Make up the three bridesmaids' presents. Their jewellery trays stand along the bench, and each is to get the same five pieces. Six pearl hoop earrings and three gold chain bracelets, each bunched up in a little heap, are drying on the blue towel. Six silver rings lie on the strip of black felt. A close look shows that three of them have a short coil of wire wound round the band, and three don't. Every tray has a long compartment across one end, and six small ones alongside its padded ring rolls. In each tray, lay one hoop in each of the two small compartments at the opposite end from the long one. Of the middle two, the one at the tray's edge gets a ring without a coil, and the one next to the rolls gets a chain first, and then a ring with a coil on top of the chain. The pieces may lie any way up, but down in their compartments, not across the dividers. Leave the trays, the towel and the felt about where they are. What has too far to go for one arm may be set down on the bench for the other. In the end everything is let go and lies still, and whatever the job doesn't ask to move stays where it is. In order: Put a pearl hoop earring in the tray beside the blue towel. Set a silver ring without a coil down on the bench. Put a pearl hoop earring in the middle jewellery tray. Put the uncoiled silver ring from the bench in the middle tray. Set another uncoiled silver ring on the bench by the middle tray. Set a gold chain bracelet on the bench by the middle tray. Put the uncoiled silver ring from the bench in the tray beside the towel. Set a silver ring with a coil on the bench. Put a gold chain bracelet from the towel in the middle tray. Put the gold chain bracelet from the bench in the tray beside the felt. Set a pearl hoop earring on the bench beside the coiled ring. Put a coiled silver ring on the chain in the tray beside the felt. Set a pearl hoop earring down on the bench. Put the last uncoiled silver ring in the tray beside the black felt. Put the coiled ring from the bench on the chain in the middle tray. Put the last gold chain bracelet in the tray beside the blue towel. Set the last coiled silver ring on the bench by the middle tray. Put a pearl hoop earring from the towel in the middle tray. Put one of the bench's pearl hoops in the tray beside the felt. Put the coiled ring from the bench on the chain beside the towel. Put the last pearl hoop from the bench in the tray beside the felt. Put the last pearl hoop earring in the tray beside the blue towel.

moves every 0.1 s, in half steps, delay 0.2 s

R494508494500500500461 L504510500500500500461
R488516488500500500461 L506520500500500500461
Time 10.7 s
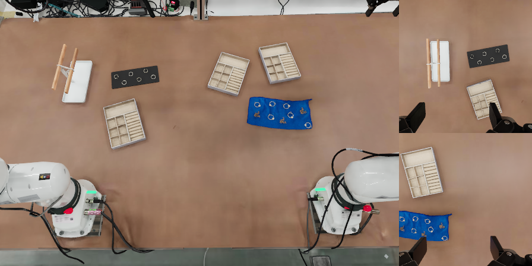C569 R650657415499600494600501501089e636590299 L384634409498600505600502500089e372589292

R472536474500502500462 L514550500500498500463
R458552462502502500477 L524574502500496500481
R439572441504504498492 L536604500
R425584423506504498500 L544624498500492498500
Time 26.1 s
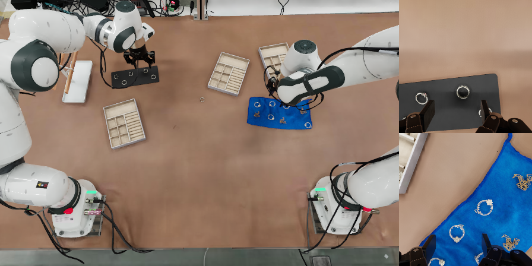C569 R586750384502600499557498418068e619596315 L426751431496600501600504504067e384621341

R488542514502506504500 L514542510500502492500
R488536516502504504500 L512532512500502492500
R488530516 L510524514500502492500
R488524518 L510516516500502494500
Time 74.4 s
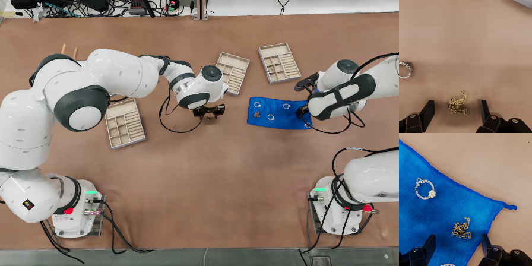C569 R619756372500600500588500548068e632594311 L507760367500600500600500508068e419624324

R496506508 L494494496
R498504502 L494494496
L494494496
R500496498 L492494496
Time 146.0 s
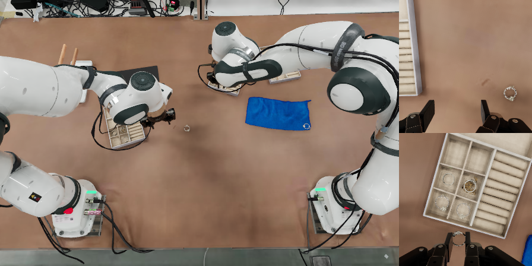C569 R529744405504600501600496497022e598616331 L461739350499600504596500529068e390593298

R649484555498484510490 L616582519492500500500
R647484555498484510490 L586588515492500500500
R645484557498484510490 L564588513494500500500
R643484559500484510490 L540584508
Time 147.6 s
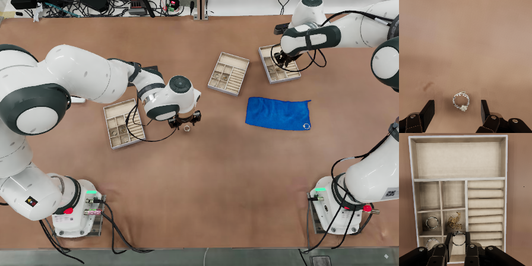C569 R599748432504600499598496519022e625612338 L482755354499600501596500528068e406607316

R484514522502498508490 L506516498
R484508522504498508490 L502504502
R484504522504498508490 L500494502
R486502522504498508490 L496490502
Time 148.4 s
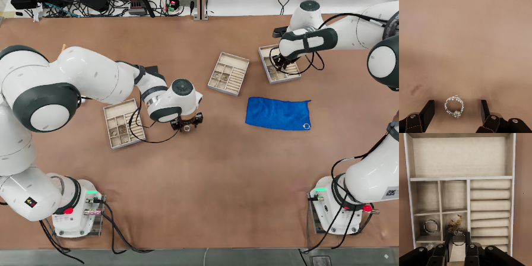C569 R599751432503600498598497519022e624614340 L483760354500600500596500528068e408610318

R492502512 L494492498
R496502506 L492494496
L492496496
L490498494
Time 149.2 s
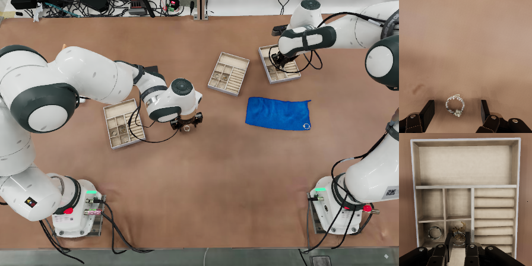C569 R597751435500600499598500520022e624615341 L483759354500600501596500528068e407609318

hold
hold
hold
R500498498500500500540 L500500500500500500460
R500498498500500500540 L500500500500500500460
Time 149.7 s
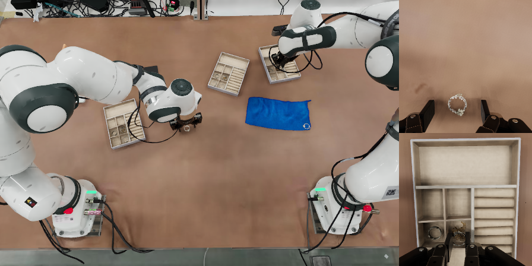C569 R597751435500600499598500520022e624615341 L482759353500600501596500528068e407609317

R500498498500500500540 L500500500500500500460
R500498498500500500538 L500500500500500500460
R500478498500500500525 L500500500500500500468
R500458498500500500513 L500500500500500500474
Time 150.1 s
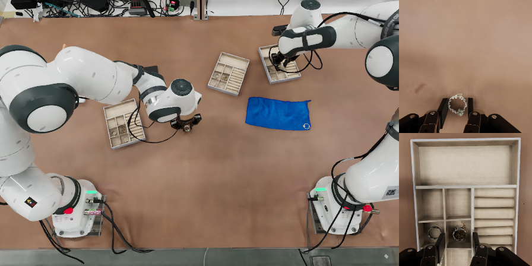C569 R597751435500600499598500520055e624615341 L482759353500600501596500528026e407609317

R504448486500496500500 L500500500500500500474
R508444472498494500500 L500500500500500500474
R517458436498486500500 L500480500
R525474406496480498500 L502460500
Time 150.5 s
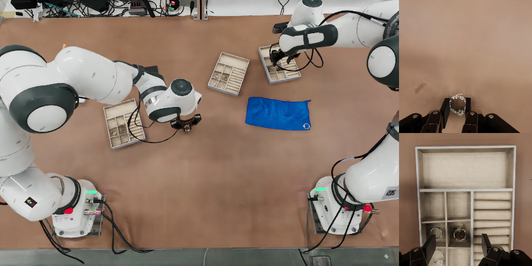C569 R597746436500600501598500521068e625613339 L482759353500600501596500528026e407609317

R535488374496472498500 L484440496498500500490
R539492356498466500500 L468426490496500498490
R542492342500462500500 L424424477492498496490
R544488334500460502500 L384430469490498496490
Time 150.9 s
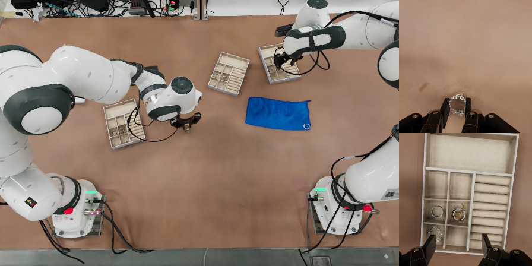C569 R601745424501600499594499533068e626606332 L482753354499600502596501528026e404605314

R546484332500458500500 L344448460490500496490
R546482332502458500500 L320464456492500496490
R546482336502458500500 L314478452494500494490
R544484336502458500500 L316486452496500492490
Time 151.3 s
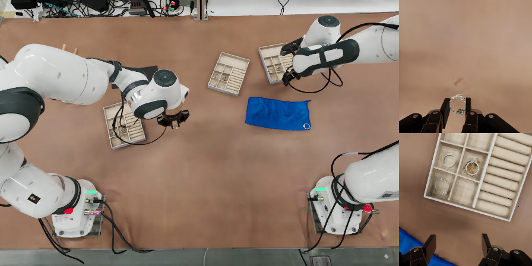C569 R607745403500600499585501552068e629598320 L463745350498600496596503529026e394597305

R544484340502460500500 L320490454496500492490
R546484344504460498500 L322488458498500492490
R543490356504462498500 L330488464500498492490
R543496364506464498500 L334486470502498492490
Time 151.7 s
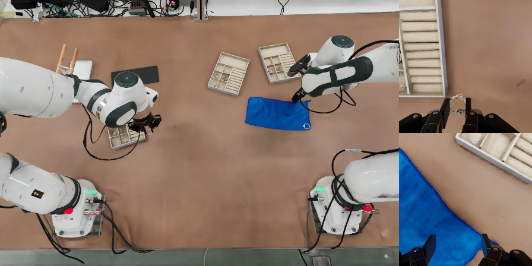C569 R613745380499600498572502569068e630592305 L435745342499600491595503530026e383591291

R537510384506468498500 L354486477502500492490
R531520398504472498500 L372486481502500494490
R521528426504480498500 L408500487502500494490
R513534448504486498500 L436512491502500494490
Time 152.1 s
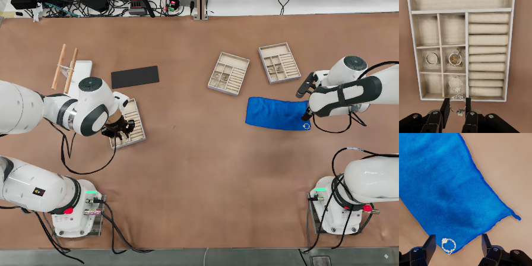C569 R618747362500600499559501581068e630589295 L410745336500599489595503532026e376588279

R506534472502492498500 L468524500502502494490
R502536486502494500500 L490530508502502494490
R498536494 L500532512502502494490
R498536498 L504534514500502494490
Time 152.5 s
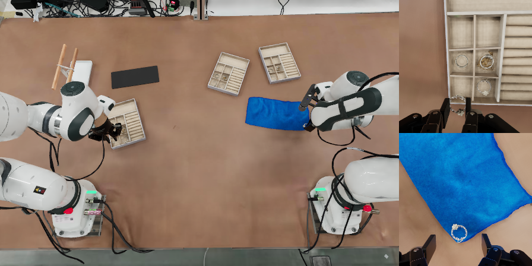C569 R620751356500600500556500583068e629589295 L402747334501599489595503532026e374588276

R500532498 L506532514500502494490
R500526500 L508528514498500494490
R502518502 L508522516
R500512504 L508516518
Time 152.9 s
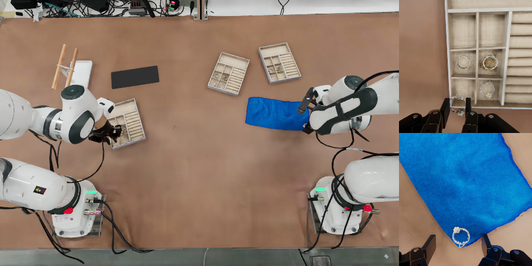C569 R620755355500600501554500584068e630590300 L401750333501599489595503532026e374588279

R500506506 L510510520
R500504506 L510508522502502494490
R500504506 L510506522502502494490
R500504504 L510508522
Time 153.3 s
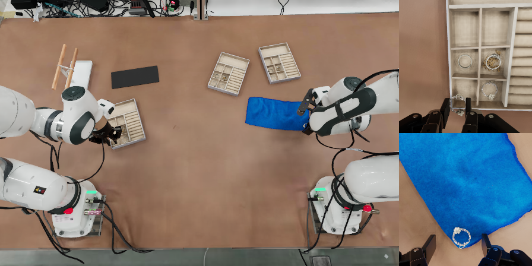C569 R620756355500600500554500584068e630590302 L401751333501599488595503532026e375588282

R500506504 L510508518
R500506502 L508506514
R498504502 L506506508
L504502504
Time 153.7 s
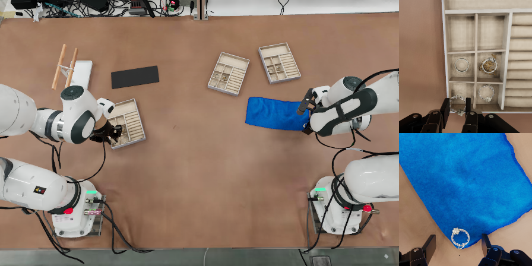C569 R620756356500600500554500584068e630591303 L402751335503599490595500532026e376588283

L500500502
hold
L498496500
L498496500
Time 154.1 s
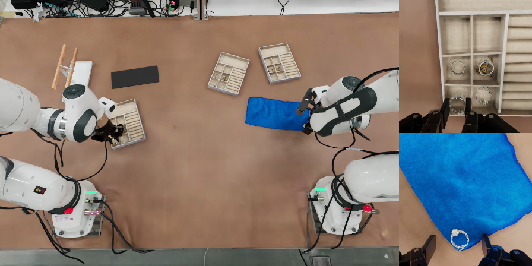C569 R620757356500600500554500584068e630591304 L403752335504599489595500531026e376589286

L498496500
L498496500
L498496500
L498496500
L498496498
L498496498
L498496498
L498496498
L498496498
L498496498
L498498498
L498498496
L498500494
L498500494
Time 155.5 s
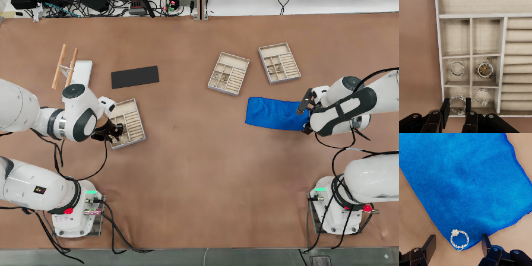C569 R620757356500600500554500584068e630591304 L403752336504599490595500531026e376589285

L498500496
hold
hold
hold
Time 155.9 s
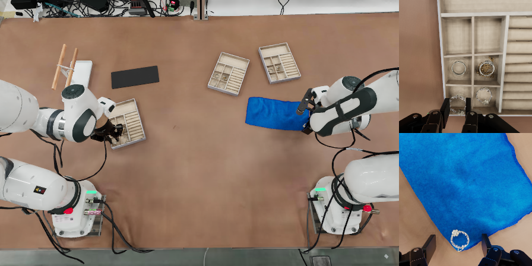C569 R620757356500600500554500584068e630591304 L402752335504599489595500531026e376589285

hold
R502500498500500500460 L502500498500500500524
R502500498500500500460 L502500498500500500524
R502500498500500500460 L502500498500500500524
R502500498500500500460 L502500498500500500515
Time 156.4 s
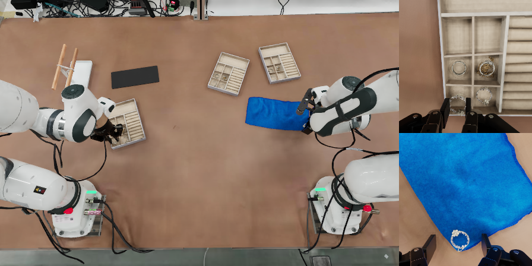C569 R620757356500600500554500584052e630591304 L402752335504599489595500531035e376588285

R502500498500500500463 L502472500
R502502496498500498473 L500446500
R502502498498500500474 L500422502
R502502498498500500474 L500408508
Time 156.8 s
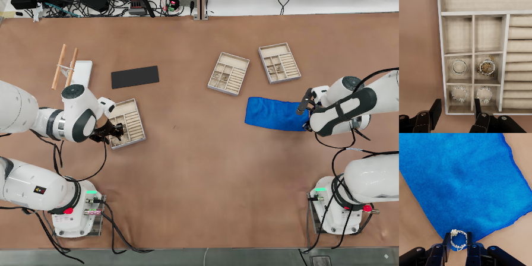C569 R620757356500600500554500584026e630591304 L402750335504599488595500531050e375588280

R504480498500500500474 L496408510
R504460498 L492416512506498504500
R498438516498506500490 L490432512506498506500
R490420536500512500490 L490444514506498506500
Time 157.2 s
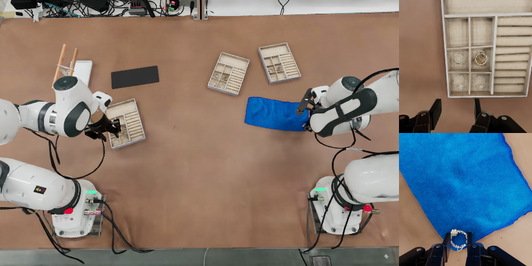C569 R620756356500600500555500584026e630590301 L403737335505599488595498531050e370589265

R471418582500524500490 L490462514504498506500
R455422622502538500490 L492474514502498506500
R442448653500550502490 L492484512502498506500
R440474673498554502490 L494492512500498506500
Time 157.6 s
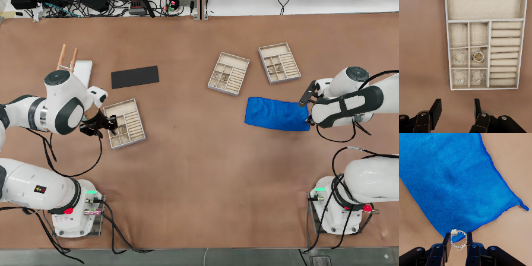C569 R618745363501600501563498578026e629588294 L403731335505599490595498530050e368591254

R442502681494556502490 L494494512500498506500
R440524687492558504490 L494496512500496506500
R438538689490558504490 L494494514500496506500
R438542689490558504490 L494494514500496506500
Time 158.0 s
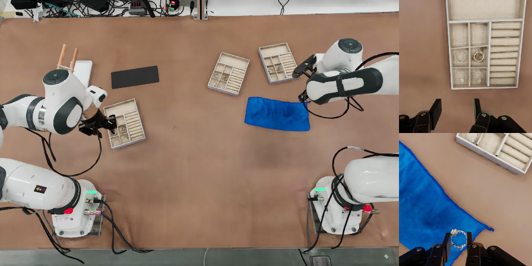C569 R611737387502600504582496556026e629591301 L403730335505599490595498530050e367592252

R444542675492552504490 L498494512
R448538661492548502490 L502496510e512498504
R459550626494536500490 L502498506e512498504
R469560596494526500490 L502502504
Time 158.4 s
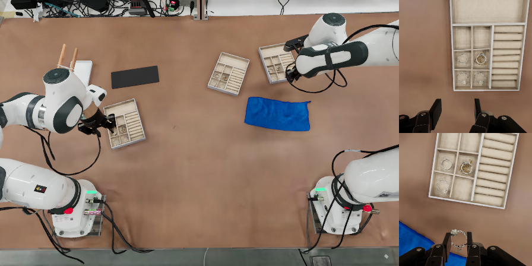C569 R603738411500600502595499531026e629598319 L402729336503600491595500532050e368592252

R481568560494514498490 L504504500
R490570534494508498490 L506506498
R496562520494504498490 L506506498
R496554514 L506506498
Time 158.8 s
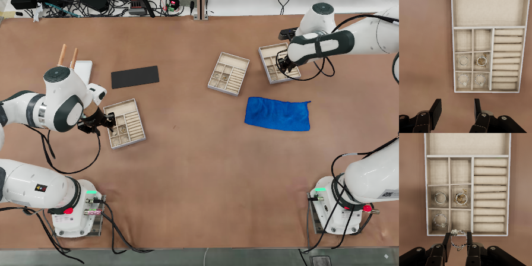C569 R600743422499600501598500520026e628604329 L401729337502600491595501532050e369592252

R496546514 L506504498
R496542516 L506502500
R494536516 L506502502
R494534518
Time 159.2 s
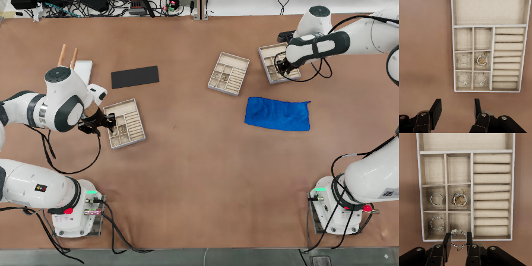C569 R600747421499600499598501519026e628606332 L401729336502599490595501532050e369592253

R494532518
R494530518
R496530518
R496530516
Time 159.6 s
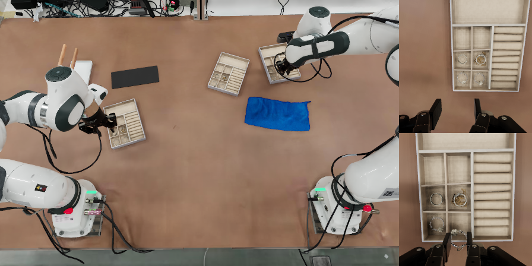C569 R600747421499600499598501519026e627607333 L402730336502599489595501532050e369591254

R494530514
R496524510
R498512506
R500502504
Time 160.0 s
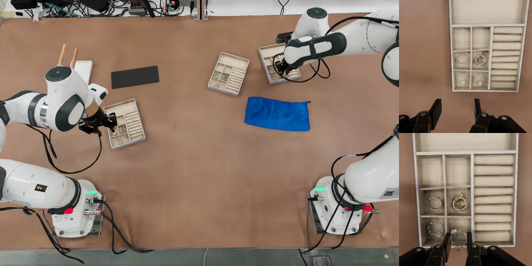C569 R599751423500600499598500519026e627609335 L402729337503599490595501532050e369591254

R502492500
R502490498
R502492494
R502492492
